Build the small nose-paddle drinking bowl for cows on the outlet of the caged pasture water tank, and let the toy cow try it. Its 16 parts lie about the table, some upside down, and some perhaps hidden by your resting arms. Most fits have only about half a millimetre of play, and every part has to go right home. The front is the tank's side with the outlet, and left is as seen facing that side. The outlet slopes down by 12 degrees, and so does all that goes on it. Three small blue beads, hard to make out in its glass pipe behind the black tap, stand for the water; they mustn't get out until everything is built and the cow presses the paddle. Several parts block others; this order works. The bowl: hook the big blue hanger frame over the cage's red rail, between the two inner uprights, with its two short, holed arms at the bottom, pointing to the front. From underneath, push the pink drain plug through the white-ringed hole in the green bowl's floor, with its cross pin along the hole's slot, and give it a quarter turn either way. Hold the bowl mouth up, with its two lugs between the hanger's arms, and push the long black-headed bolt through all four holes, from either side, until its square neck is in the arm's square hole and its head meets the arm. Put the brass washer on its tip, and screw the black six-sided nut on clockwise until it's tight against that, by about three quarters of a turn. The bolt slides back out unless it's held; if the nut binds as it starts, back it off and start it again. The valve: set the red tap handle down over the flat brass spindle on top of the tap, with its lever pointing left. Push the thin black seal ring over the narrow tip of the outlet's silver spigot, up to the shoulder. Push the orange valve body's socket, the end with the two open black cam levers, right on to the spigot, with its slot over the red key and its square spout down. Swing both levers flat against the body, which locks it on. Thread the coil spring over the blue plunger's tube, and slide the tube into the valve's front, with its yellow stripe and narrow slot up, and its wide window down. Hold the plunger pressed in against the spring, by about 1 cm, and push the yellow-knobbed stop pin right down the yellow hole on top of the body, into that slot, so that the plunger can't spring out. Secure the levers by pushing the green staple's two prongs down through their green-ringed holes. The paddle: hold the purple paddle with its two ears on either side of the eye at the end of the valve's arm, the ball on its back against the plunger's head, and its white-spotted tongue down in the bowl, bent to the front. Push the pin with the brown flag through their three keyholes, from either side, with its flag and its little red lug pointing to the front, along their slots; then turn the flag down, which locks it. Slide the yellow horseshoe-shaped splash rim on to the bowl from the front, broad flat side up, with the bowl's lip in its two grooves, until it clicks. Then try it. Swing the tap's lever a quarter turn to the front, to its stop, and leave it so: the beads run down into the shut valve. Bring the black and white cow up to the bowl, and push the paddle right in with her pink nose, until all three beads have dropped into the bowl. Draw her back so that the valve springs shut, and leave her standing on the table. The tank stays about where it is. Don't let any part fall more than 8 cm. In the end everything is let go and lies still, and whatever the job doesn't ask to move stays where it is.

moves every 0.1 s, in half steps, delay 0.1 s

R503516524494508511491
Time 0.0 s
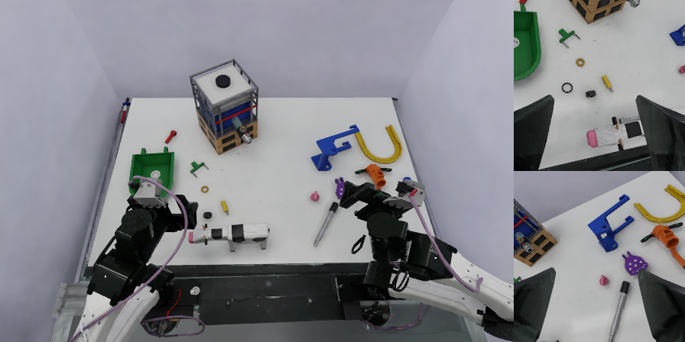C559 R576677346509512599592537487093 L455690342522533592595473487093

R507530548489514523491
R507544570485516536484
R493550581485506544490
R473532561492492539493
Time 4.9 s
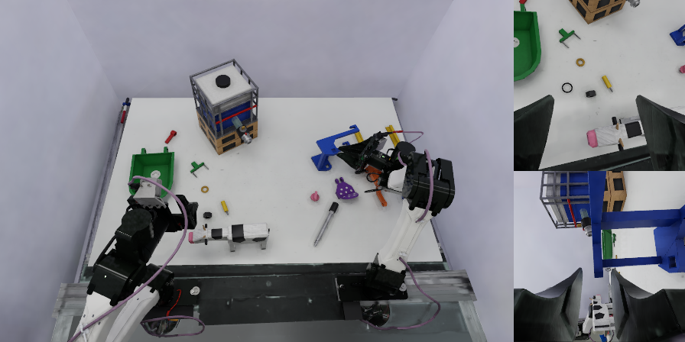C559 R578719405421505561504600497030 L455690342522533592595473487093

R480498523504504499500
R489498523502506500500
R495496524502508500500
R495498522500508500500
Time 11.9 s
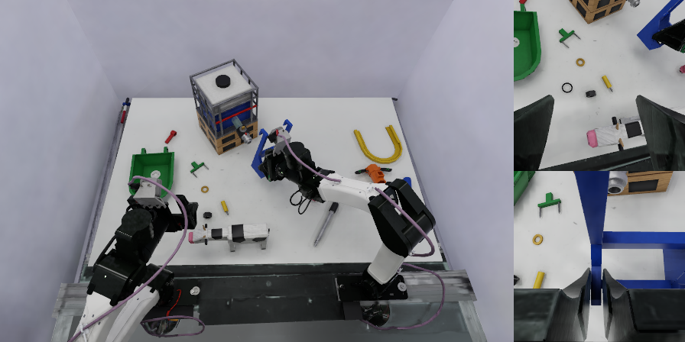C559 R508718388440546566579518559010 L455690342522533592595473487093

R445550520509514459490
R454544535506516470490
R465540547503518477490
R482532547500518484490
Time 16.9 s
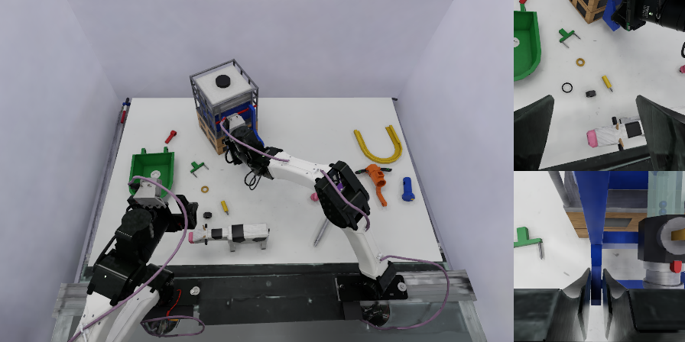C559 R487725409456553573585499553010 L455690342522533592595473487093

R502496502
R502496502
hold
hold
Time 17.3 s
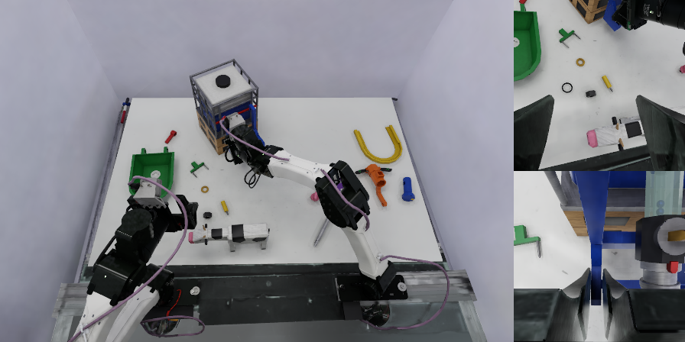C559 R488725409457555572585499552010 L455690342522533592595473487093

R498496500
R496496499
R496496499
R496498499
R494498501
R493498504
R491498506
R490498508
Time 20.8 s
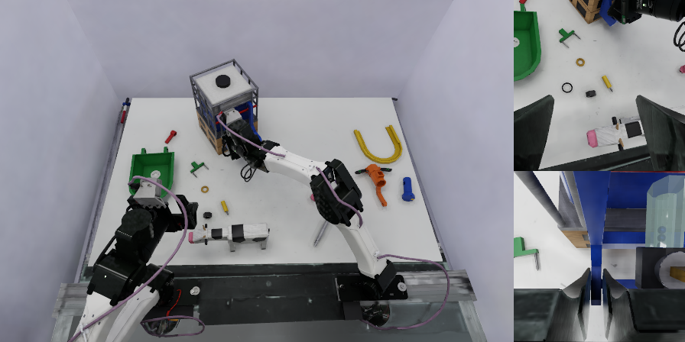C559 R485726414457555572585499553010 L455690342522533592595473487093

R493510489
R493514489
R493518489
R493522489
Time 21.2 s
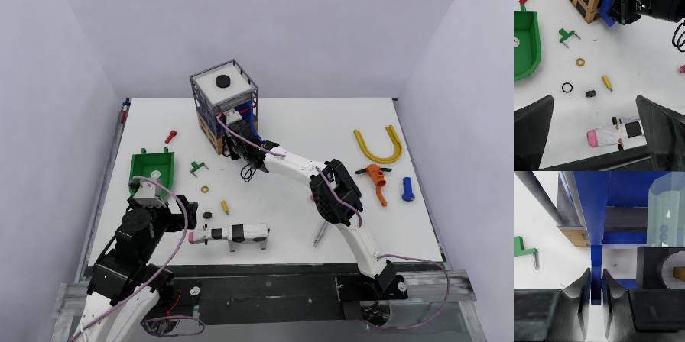C559 R485726414457554572585499553010 L455690342522533592595473487093

R493524489
R495524489
R495522489
R497522488
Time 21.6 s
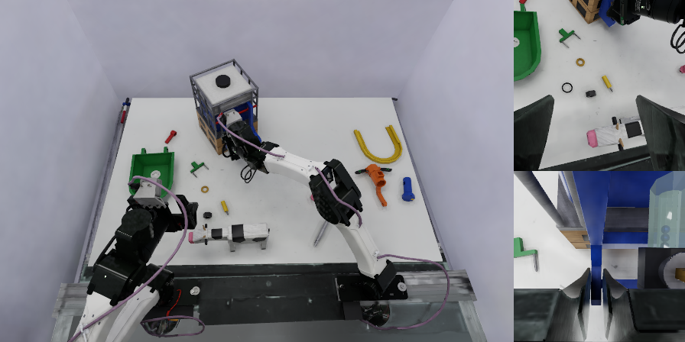C559 R485727414456554572585499553010 L455690342522533592595473487093

R497520486
R497520486
R497516488
R496502491
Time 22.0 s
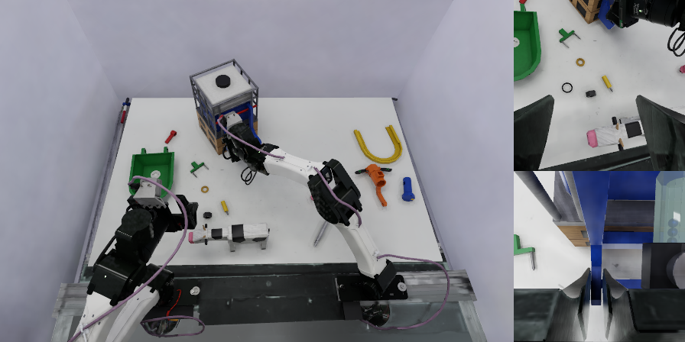C559 R485730414456554572585499553010 L455690342522533592595473487093

R496498493
R499498494
R501498496
R501498494
R501498496
R501498496
R501498496
R501498496
R501498496
R501498496
R501498496
R504500501
R507500505500502500490
R505500505500502500514
R505500505500502500509
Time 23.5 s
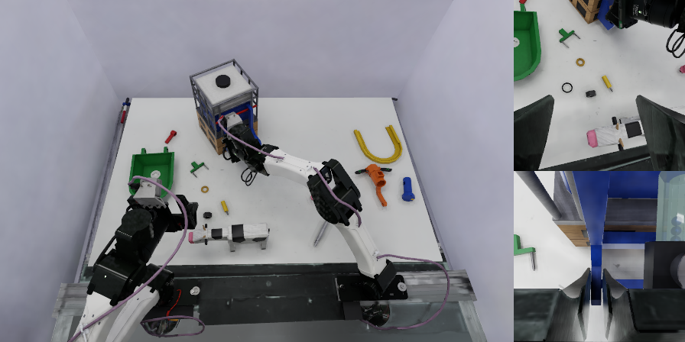C559 R485730414456554572585500553010 L455690342522533592595473487093

R505500505500502500508
R503498505
R504496507
R504496507
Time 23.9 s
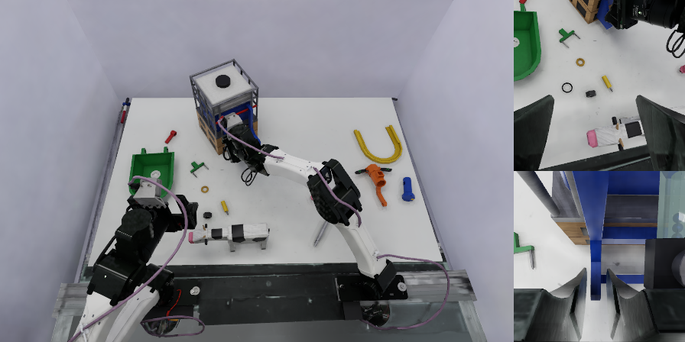C559 R485730414456555571585500553019 L455690342522533592595473487093

R504496507
R503490493
R500486484
R500482482
R505456478505500505500
R510436473508500507500
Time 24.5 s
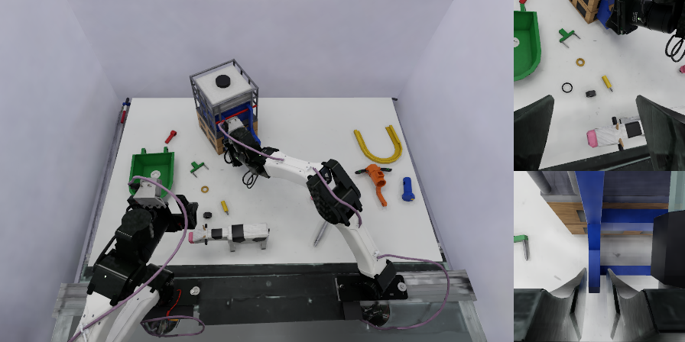C559 R487734411457558569585499553019 L455690342522533592595473487093

R510438479508500507500
R501444496510502508500
R493460506508502507500
R495478507507502505500
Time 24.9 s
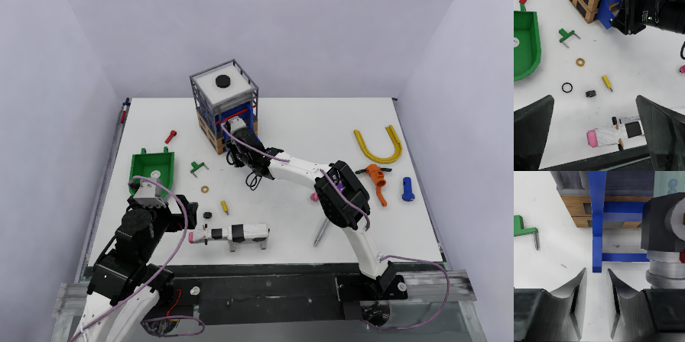C559 R488728407456556570585500553019 L455690342522533592595473487093

R497482505505502503500
R497482505505502503500
R497482505505502503500
R497482505505500503500
R497484505
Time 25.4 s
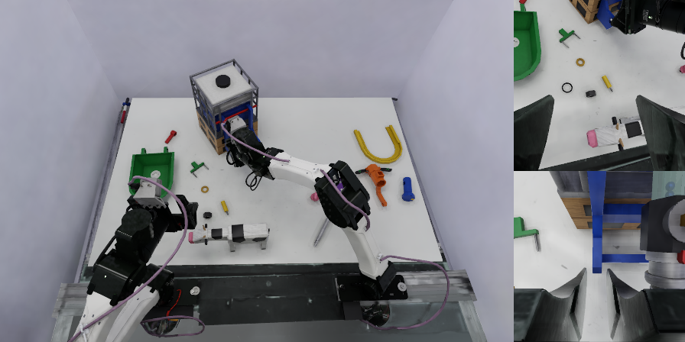C559 R488728408456556571585500553019 L455690342522533592595473487093

R497484505
R498488502
R498492502
hold
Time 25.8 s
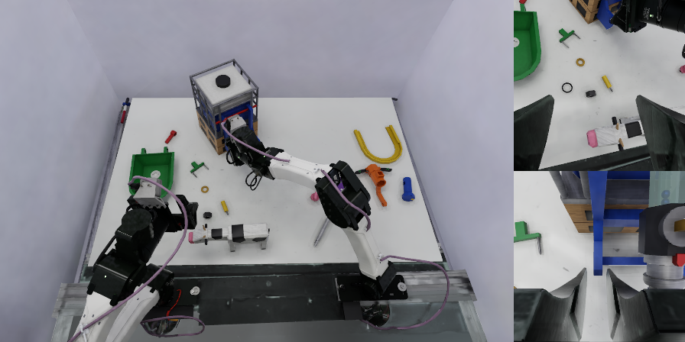C559 R488726408455554571585500553019 L455690342522533592595473487093

hold
hold
hold
R510494490506498490500 L479514517495492507489
R520486479510498479500 L456528534490482512489
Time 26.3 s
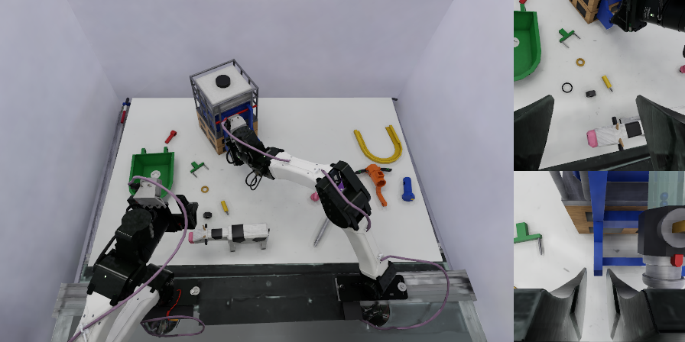C559 R488726408456554572585500553019 L454690342522533592595473487091

R525484474513496475500 L450534542487478515492
R537476471514498472500 L449542548485484516487
R553480470512500469500 L452540550487488515487
R570486472509502467500 L445538555489488515491
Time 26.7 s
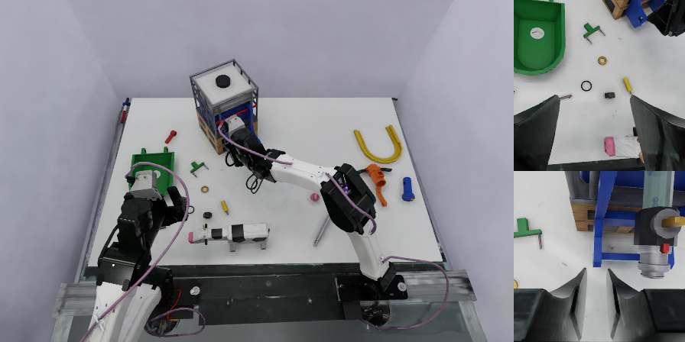C559 R490720404459552575583488554019 L445697349506544590598479504071

R580482482504506472500 L441536556490492512486
R589482493501508477500 L443534558492496510487
R594482500496510482500 L441532558493498508490
R577498505495508485500 L465516545499504506500
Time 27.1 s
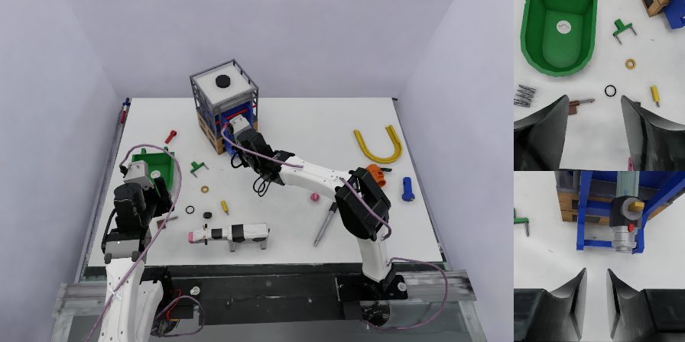C559 R499712401463551578583480552019 L434705356495553585597484516058

R583502512492512490500 L467516544501506504486
R581504513489512494500 L459516546505506503487
R588502509487512497500 L442522554502504502491
R569506507487510499500 L458518542504504501500
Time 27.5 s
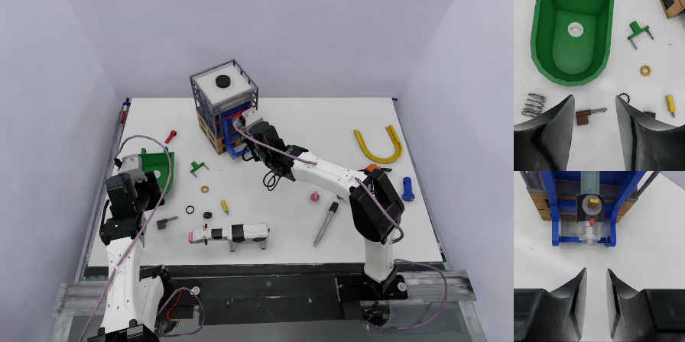C559 R510707404469551580586480546019 L426709362493556582597484519045

R567500506488510503500 L463522545504510501486
R562502505487508507500 L459514548510512500486
R573504506484510510500 L445514557512512499490
R561508505485508507500 L455510545510510500500
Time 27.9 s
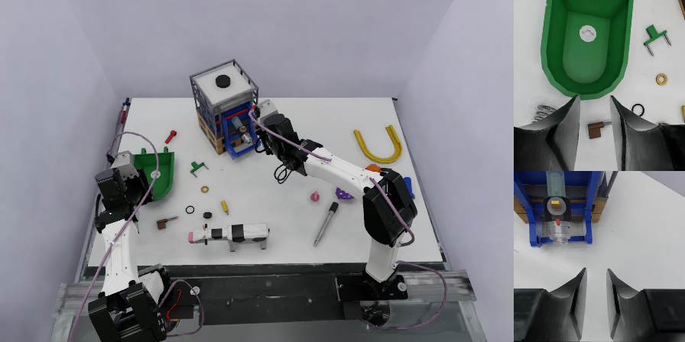C559 R519702407471550582589483542019 L418716367495560580596482519031

R559504507486508509500 L459506548514512499500
R556506504484508512500 L455492555522514499500
R567504506485510514500 L439500565524514497500
R556510504486508509500 L452496554520512498500
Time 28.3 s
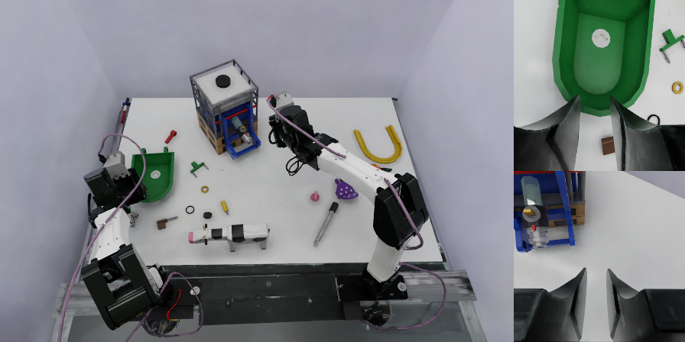C559 R528697410473549583593489536019 L411724372500561580595476518031

R557506506486508511500 L457494557523512495500
R550508503487506513500 L459486556527512492500
R552510505487508513500 L453490557526510490500
R552508505487508513500 L456496551522510489500
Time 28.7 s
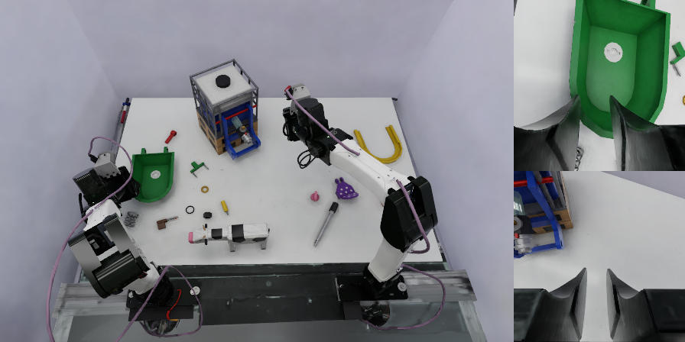C559 R536692413475547585595495531019 L404729378505557582594469516031

R535514500488504509500 L476484540521510493500
R515524495487500505500 L489488535517510494500
R505532493486498503500 L494488530516508497500
R500532492488498501500 L492490530514506497500
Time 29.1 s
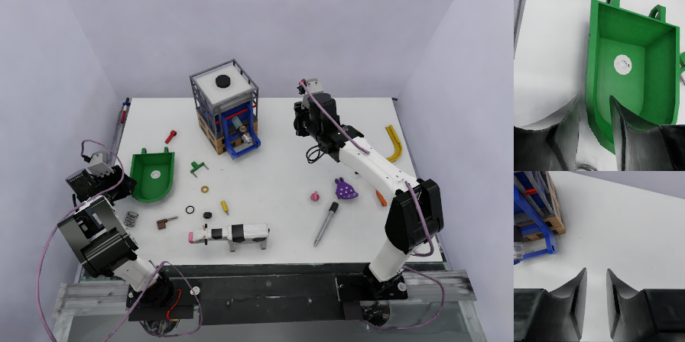C559 R540690413476546585596499528019 L401732382509552585593465511031

R503532493488498501500 L492492528512504497500
R503530493488498501500 L493490526512504499500
R503530495490498500500 L493488526512504499500
R503526497492500500500 L493490526510504500500
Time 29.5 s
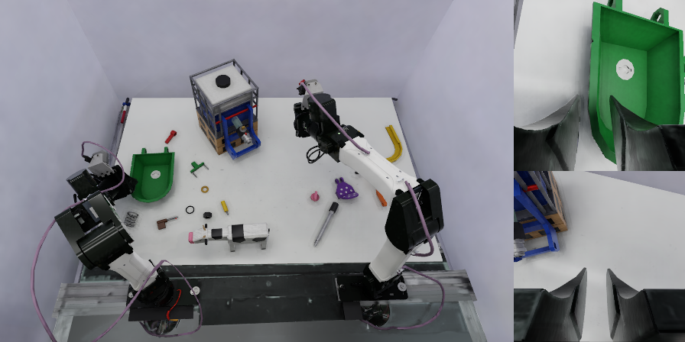C559 R540691413474548584596501529019 L401734384511551585592463511031

R504522499494500499500 L495492524510504498500
R502518500 L497488521510504500500
R500512502 L498482517510504500500
R501510504 L499478515508504500500
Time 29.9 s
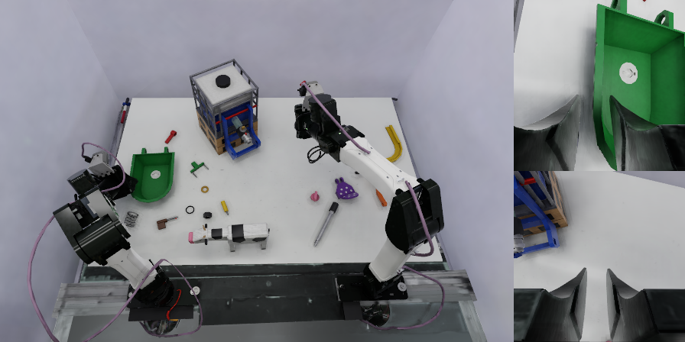C559 R541693412474550583596501529019 L400736385511550586592463510031

R499510504 L499480513508504500500
R499508504 L501480512506504501500
R498506502 L499480513506504501500
R500502502 L500482510506502501500
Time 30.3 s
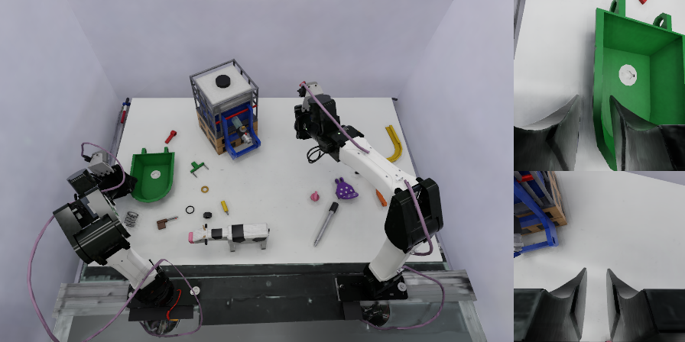C559 R541694412474551582596501529019 L400734386511549587592463509031

L499488506
L502496502
R500496502
R500496502
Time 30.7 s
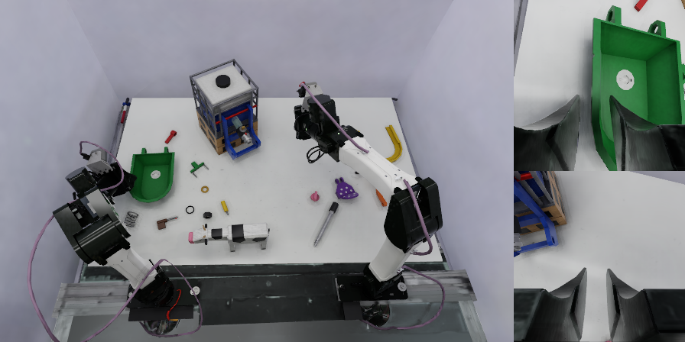C559 R541694412474551582596501529019 L400733387512547587592462508031

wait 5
L502506510500502502500
L505512521
L506514527
L507518529500502502500
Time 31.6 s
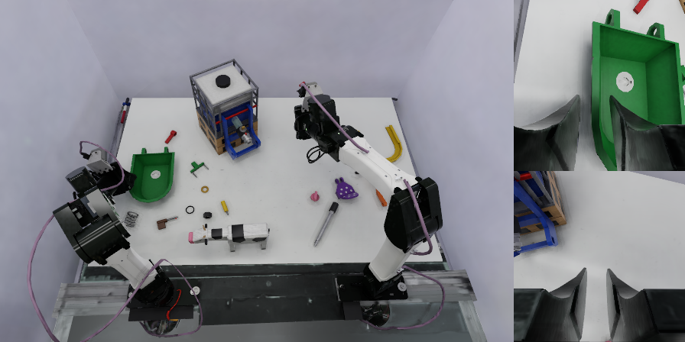C559 R541694412474551582596501529019 L400734388513546588593463506031

L500514529
L494510528
L492508528
L492510528
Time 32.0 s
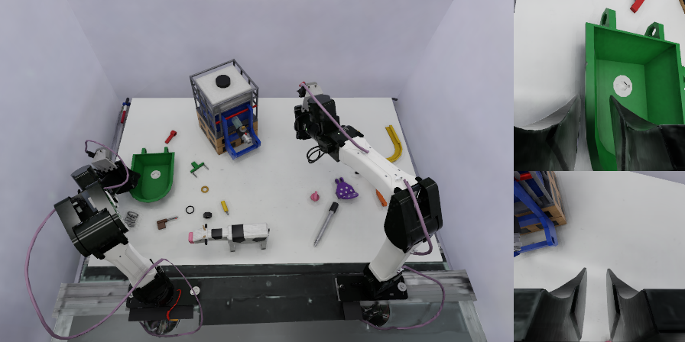C559 R541694412474551582596501529019 L402735391514546588593462505031

L494512528
L493510522
L493508516
L490504512
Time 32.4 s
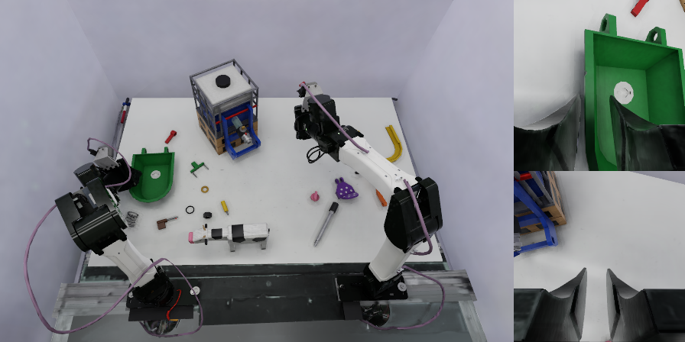C559 R541694412474551582596501529019 L402736393514546588593462505031

L490504510
L492504510
L492506510
L493506508
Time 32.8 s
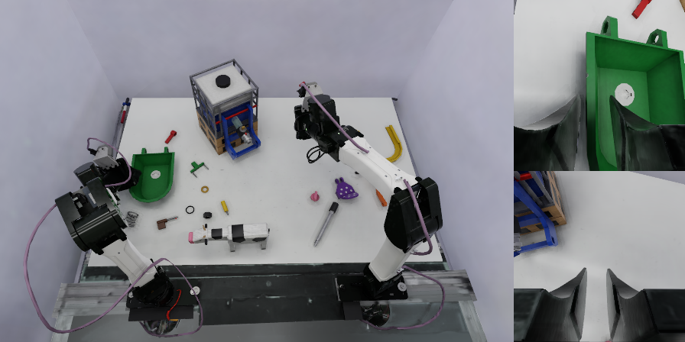C559 R541694412474551582596501529019 L401736394513546588593463506031

L497504505
hold
hold
hold
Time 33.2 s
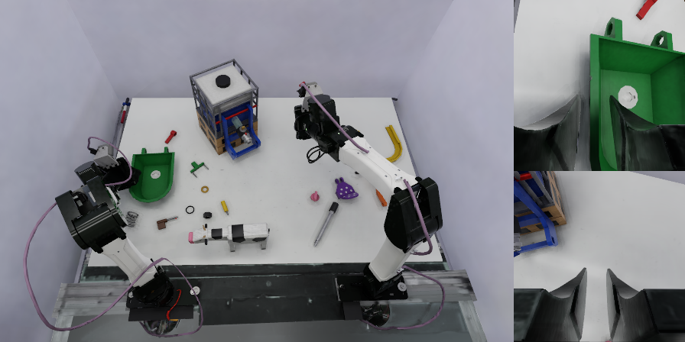C559 R541694412474551582596501529019 L401737395512546588593464507031

L500498500500500500469
L500500500500500500469
L500500500500500500481
L500500498500500500492
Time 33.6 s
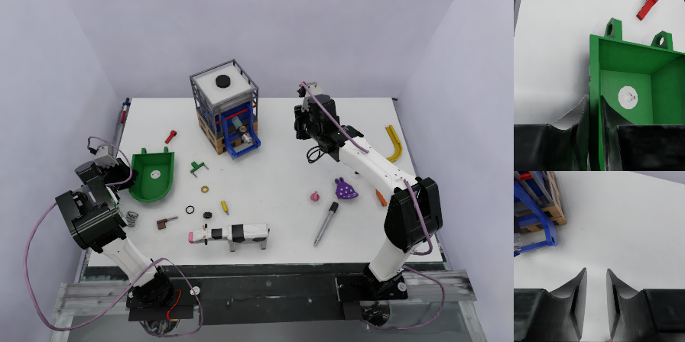C559 R541694412474551582596501529019 L401737395512546588593464507010

L502500500500500500491
L500500500500500500491
L502488498
L502478498
L502454498
L502430498
L502432498
L502440502
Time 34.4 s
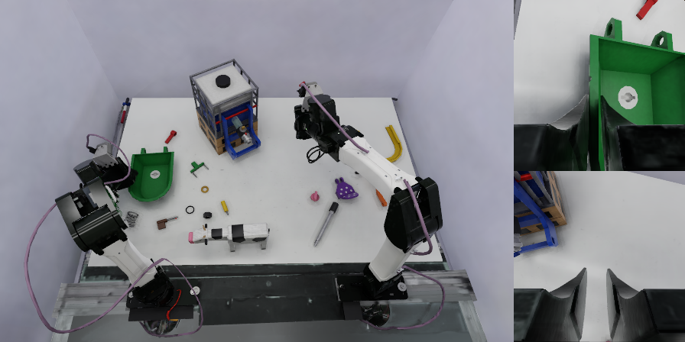C559 R541694412474551582596501529019 L400733394511548587593464508010

L504462501
L506480499
L506480499
L504478501
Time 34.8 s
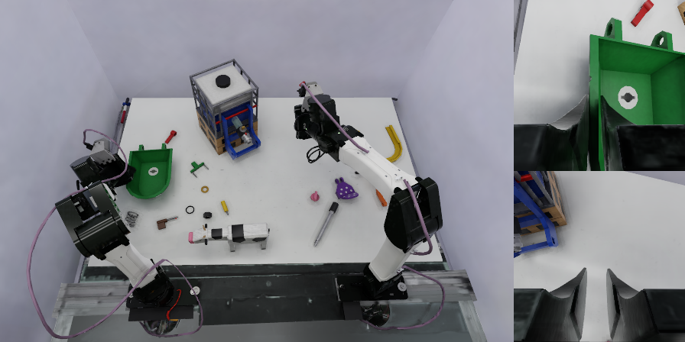C559 R541694412474551582596501529019 L401731394511548587593463509010

L503476503504504501491
L503476503507502503491
L501482504504502501491
L503490503
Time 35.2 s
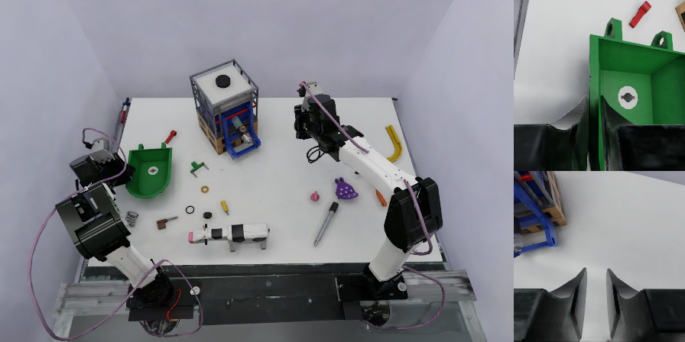C559 R541694412474551582596501529019 L400729394511547587593464508010

hold
hold
hold
hold
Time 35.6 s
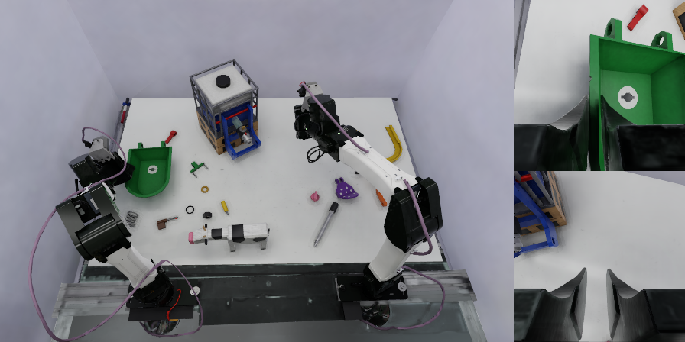C559 R541694412474551582596501529019 L401728395511547588593464508010

hold
hold
hold
L500504500
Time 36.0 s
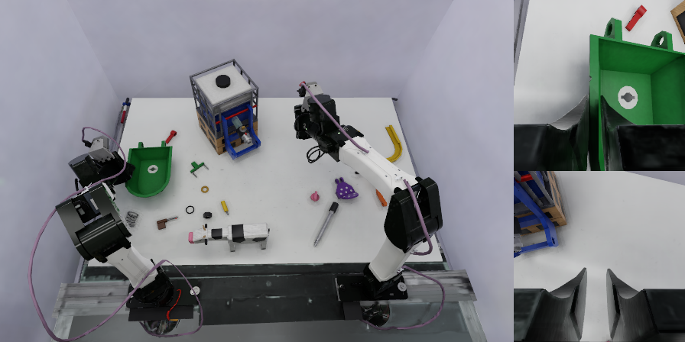C559 R541694412474551582596501529019 L401728395512546588593464507010

L500504498
R509520477488506501500 L500504498
R519538455474512502500 L500504498
R520540452474512502500 L500504498
R528554432464514502500 L500504498
R534558421460518503500 L500504498
R533552425463516500500 L500504498
